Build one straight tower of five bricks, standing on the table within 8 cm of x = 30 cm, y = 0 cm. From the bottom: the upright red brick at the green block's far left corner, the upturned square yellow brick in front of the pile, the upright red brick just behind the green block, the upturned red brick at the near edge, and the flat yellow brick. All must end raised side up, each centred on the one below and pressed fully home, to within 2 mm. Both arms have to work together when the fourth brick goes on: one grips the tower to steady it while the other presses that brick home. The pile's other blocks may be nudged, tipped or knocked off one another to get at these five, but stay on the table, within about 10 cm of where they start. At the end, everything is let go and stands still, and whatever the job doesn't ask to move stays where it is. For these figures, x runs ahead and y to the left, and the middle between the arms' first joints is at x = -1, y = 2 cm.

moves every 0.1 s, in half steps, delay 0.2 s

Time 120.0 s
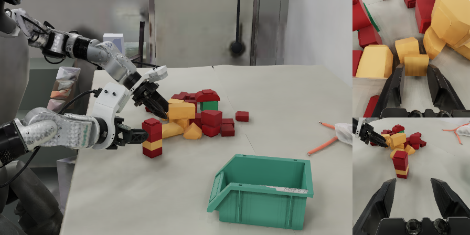C523 R481608473552538576582502443052e416593418 L496628542572565475467500406030e420586568

R502498502502500502500 L478470510
R501496504503498505500 L483452503
R505486517513492517500 L491432492495502491490
R507478528524488528500 L493426483494504485490
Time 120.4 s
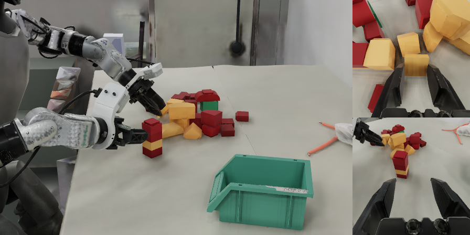C523 R481608473551539577583502444052e418593418 L492624544572565476467501405030e417583570

R510470546539480547500 L496422463494508466490
R510464559548474561500 L497422447492512452490
R510456571558466575500 L498418427491518432490
R510454575563464582500 L500408419492520415490
